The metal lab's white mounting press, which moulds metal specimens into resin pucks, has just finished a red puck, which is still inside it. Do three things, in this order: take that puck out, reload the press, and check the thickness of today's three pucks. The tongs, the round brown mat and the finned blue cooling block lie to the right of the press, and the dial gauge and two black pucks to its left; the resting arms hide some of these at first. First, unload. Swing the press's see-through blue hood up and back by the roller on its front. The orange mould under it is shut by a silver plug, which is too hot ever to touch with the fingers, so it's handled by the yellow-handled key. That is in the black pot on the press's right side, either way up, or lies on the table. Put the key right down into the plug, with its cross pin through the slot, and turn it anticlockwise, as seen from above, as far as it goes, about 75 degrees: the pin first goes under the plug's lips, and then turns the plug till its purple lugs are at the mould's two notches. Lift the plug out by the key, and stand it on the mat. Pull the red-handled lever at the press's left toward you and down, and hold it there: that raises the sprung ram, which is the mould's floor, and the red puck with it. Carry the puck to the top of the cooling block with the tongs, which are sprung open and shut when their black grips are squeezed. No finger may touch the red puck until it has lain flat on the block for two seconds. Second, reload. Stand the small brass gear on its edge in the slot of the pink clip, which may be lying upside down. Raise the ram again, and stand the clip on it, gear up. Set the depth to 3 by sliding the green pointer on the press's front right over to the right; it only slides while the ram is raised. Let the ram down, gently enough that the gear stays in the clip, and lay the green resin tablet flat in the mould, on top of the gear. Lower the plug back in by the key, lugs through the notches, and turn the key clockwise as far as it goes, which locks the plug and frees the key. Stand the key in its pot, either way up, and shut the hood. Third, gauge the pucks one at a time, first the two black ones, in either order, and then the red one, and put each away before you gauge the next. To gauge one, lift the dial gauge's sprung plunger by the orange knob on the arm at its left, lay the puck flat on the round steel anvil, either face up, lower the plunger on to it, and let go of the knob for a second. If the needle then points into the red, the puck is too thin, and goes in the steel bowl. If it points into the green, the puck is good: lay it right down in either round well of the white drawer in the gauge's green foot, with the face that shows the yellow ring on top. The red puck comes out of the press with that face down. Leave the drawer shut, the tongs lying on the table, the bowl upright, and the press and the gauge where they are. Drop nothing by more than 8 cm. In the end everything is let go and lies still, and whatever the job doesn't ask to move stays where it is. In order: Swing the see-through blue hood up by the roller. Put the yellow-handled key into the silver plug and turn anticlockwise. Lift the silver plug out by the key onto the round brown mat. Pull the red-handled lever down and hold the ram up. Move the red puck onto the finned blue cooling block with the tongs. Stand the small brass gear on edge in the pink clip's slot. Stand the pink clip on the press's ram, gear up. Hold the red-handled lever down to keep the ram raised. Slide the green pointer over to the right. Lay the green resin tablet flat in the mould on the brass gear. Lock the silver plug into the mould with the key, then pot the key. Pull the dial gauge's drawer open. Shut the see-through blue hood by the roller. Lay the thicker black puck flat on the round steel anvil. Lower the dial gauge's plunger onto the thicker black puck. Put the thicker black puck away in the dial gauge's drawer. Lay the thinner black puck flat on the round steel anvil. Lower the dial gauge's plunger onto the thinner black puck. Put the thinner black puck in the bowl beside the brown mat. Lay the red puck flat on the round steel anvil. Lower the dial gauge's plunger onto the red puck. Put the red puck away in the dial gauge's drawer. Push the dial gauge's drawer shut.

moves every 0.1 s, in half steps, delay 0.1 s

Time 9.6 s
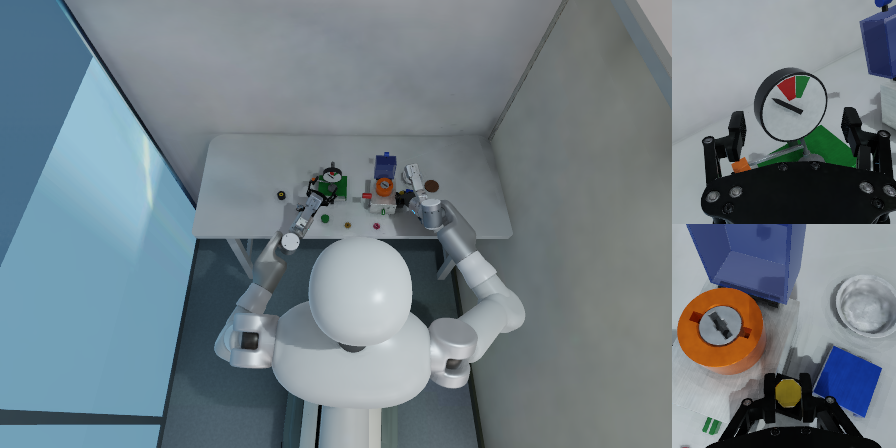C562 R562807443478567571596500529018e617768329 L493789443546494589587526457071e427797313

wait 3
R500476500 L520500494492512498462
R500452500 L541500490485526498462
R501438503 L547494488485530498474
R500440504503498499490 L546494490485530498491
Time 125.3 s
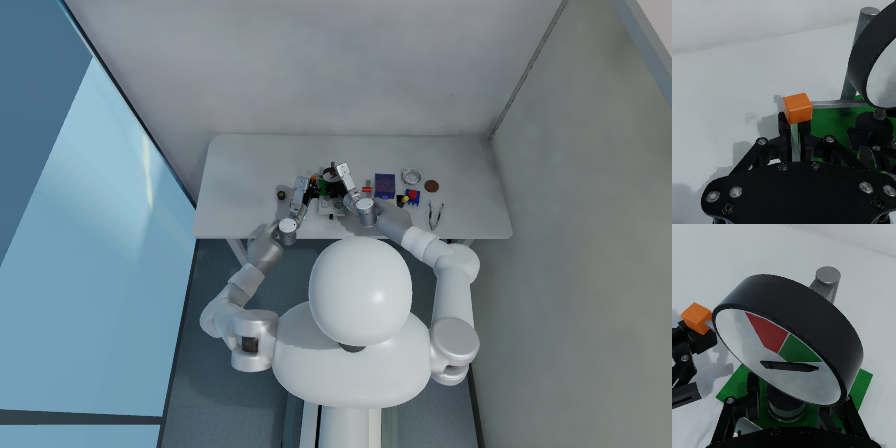C562 R497811457455547576586500551043e583758354 L480805458529517594596500471005e419787328

hold
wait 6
L500508500
L500514500
L501518498
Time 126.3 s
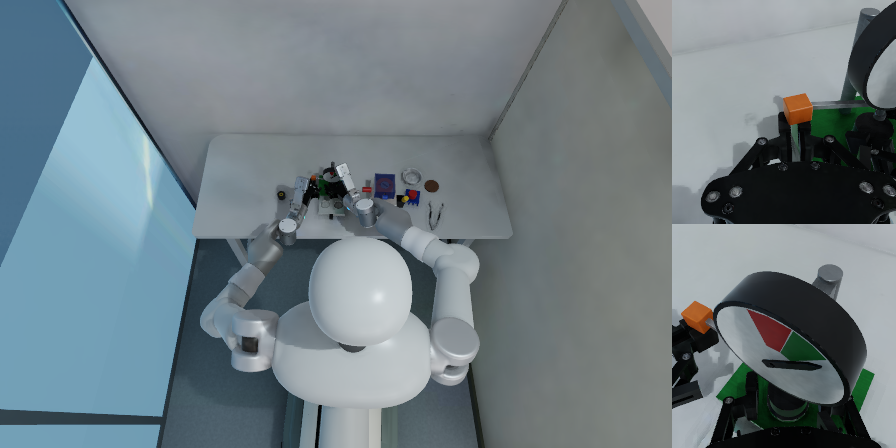C562 R497811457455547576586500551043e583758354 L480805459529517594596500471005e419787328

L502522497
L502524497
L502524497
L499518497
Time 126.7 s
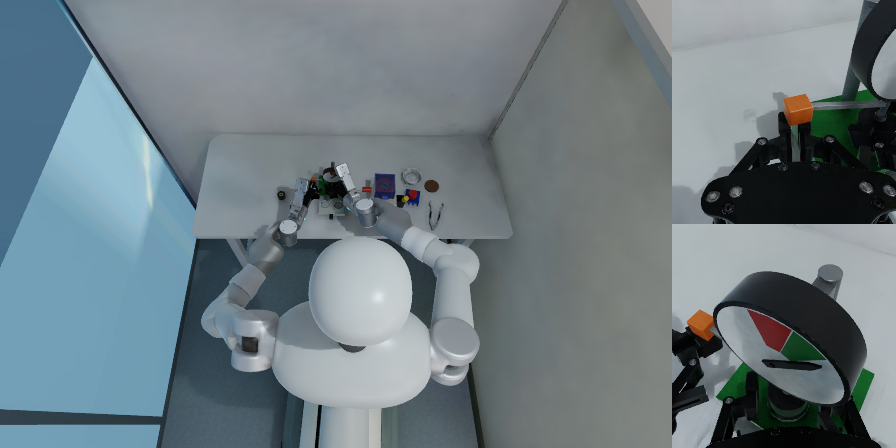C562 R497811457455547576586500551043e583758354 L480808459528516594596500471005e420787328

L499514497
L499512497
L500510496
L500510496
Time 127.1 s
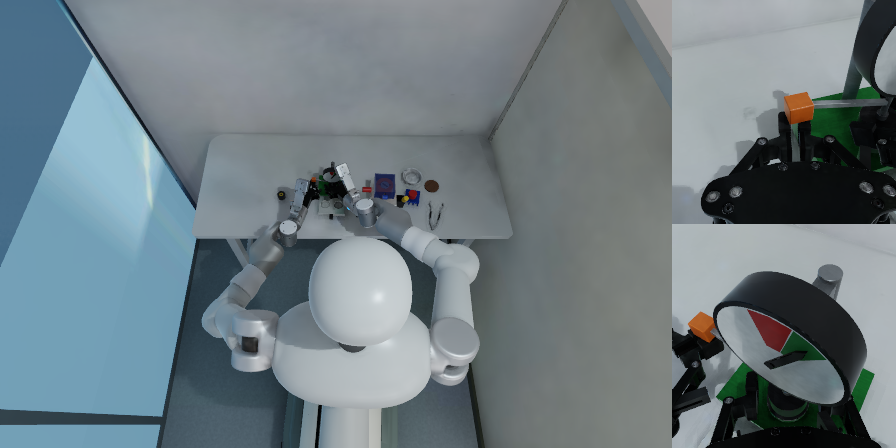C562 R497811457455547576586500551043e583758354 L480808459529516594596500471005e420787327

L500510496
L501506498
L500504500
hold
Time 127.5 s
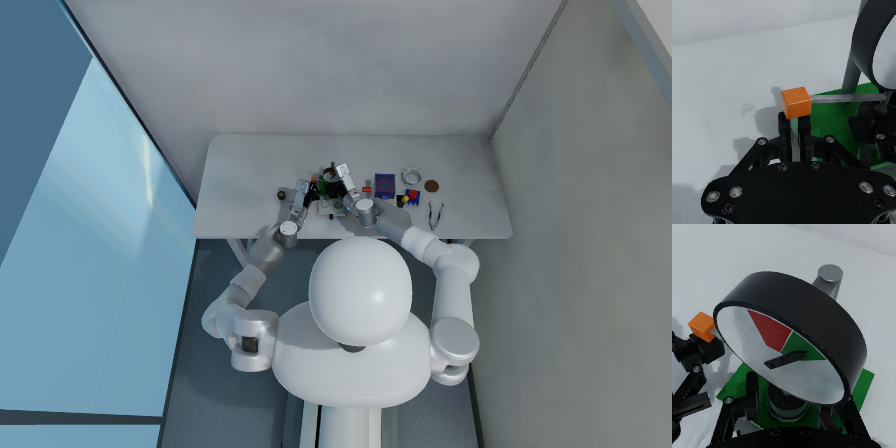C562 R497811457455547576586500551043e583758354 L480809458529517594596500471005e420788327

hold
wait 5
R500500500500500500476
R500500500500500500476
R500500500500500500486
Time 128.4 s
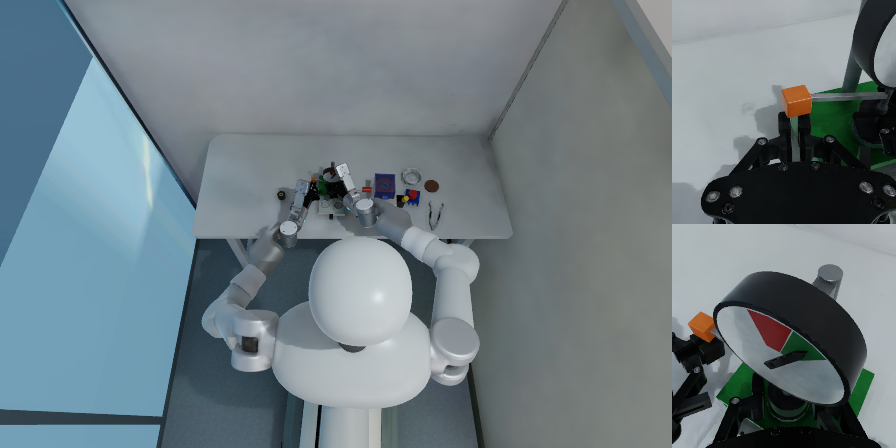C562 R497811457455547576586500551031e583758354 L480809458529517594596500471005e420788327

R501500498500500500490
R501500498500500500490
R500500500500500500490
L500490500
L500482500
L497472501
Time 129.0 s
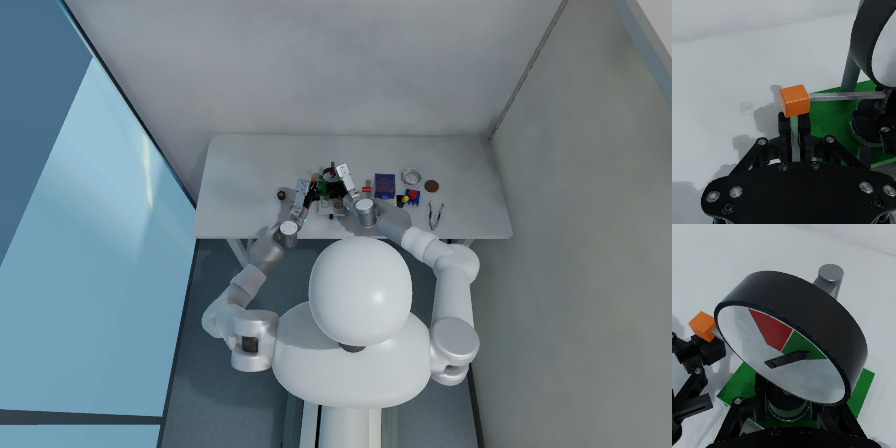C562 R497811457455547576586500551031e583758354 L481808458529518594596500471005e420787327

L495470501
L496478502
L498484503
R502496497 L496490502
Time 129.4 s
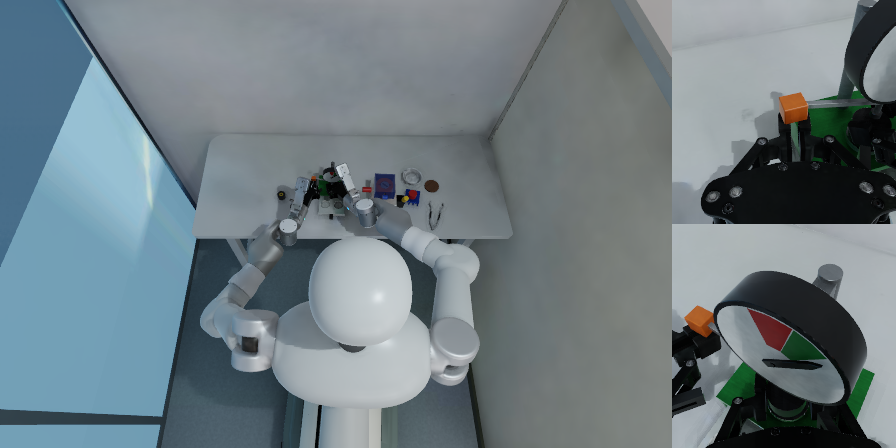C562 R497811457455547576586500551031e583758354 L481806458529518594596500471005e419787328

R504492493 L496490502
R520492470 L496490502
R534494448 L496494502
R531498449 L499496502
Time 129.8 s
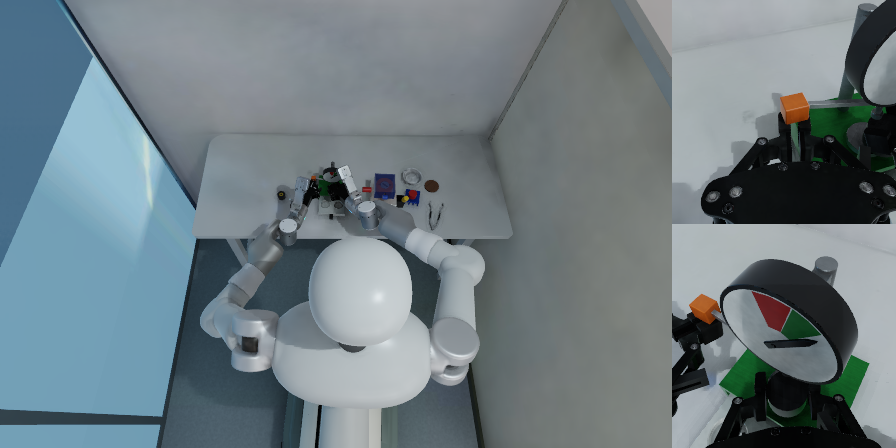C562 R501810451456547576586500550031e588758353 L480805458529518594596500471005e419787328

R509498473
R500498493
L500518500
L500538500
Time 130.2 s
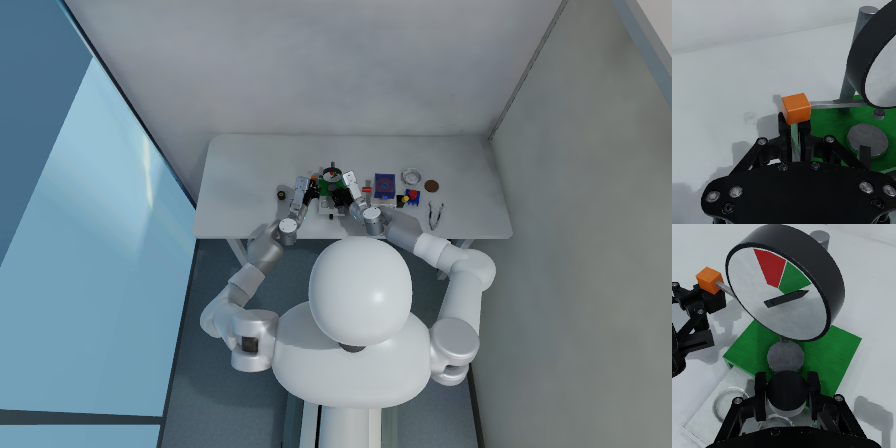C562 R502810448455547576586500551031e594758350 L480805459528516595596500471005e419787327

R496490491490500513490 L497532475
R496482484480502525490 L493512449498502499500
R496474484479502532490 L497492440505504484540
R494474482479502532490 L506488440508508472540
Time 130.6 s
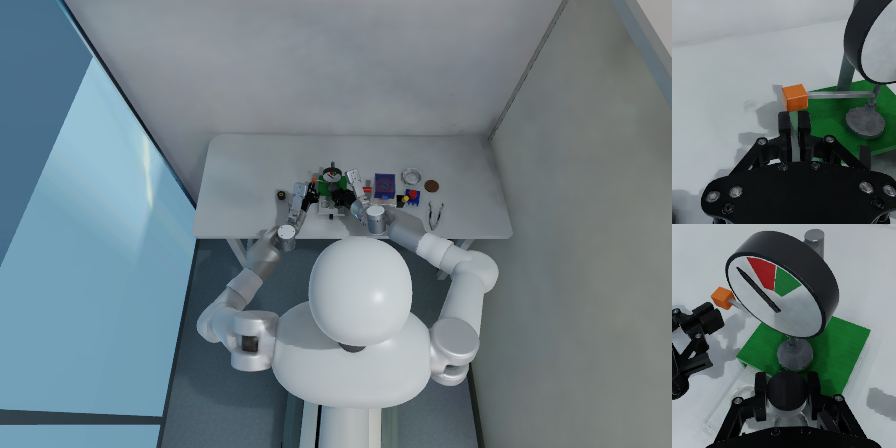C562 R501807445448548571585519549031e596759349 L479805452530512595596495471016e417788322

R496476484477502530490 L515494444508510467534
R494476482477502530490 L516492451508510467515
R496476484477502530490e512520484 L517492452508512467505
R494476482477502530490e510522483 L516488454509512466500
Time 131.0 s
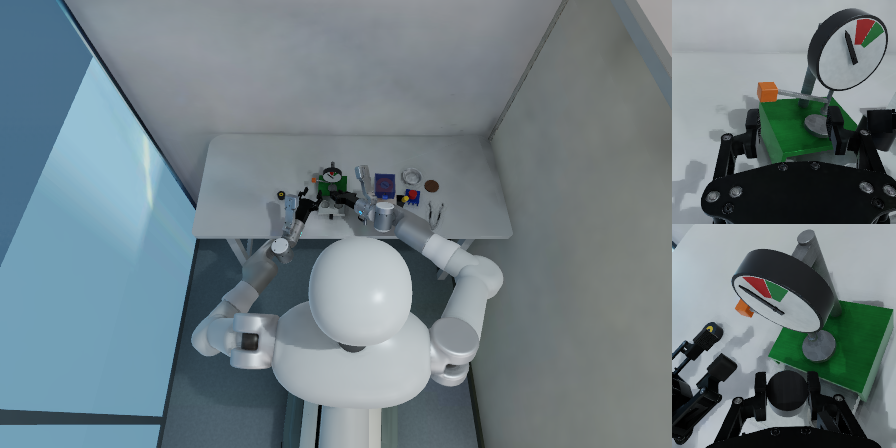C562 R500803441439547563578546542031e600761346 L481800442538496593589475462049e415790313

R496474484477502530490 L516490454509510466500
R494474482480502530490 L519490453509510466500
R496474484480502530490 L519494453509510466500
R495476481477502530490 L515492455509510466500
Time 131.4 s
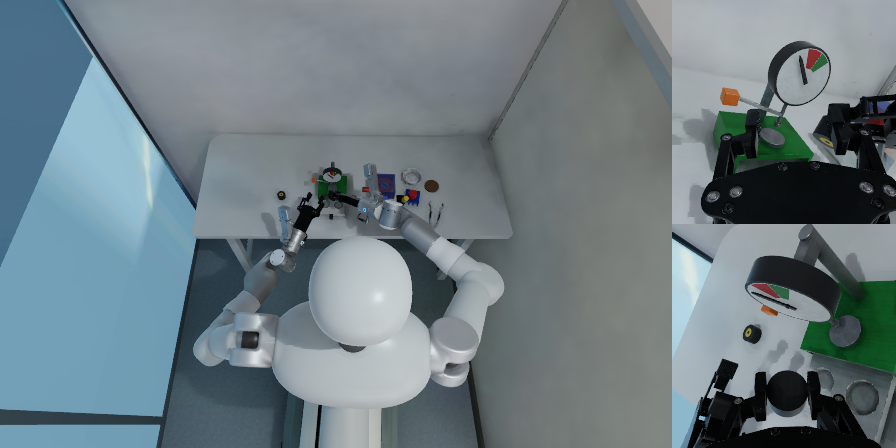C562 R499798437429542556566569531031e602765343 L484795433541477588577456453049e417793307

R496476484477502530490 L517492456508510467500
R494476482477502530490 L517490456508510467500
R496476484477504530490 L518488455509512466500
R496476484480502530490 L518488455511510467500
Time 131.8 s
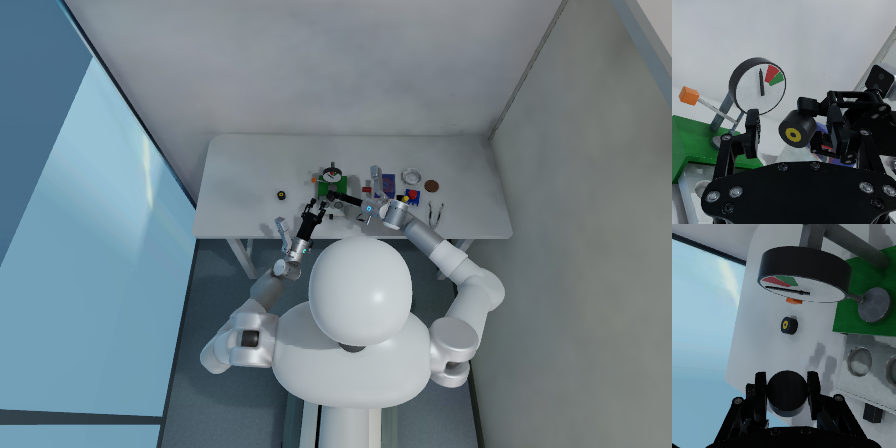C562 R497793434422535551548586516031e603768340 L487790424539459583560443444049e422797303

R496478484481502528490 L516490458510510468500e543522475
R497480486481502524490e494532480 L516492463508508472500
R497484489486502520490e489534479 L509498473505506477500
R496482488487502522490 L508502486502504489500
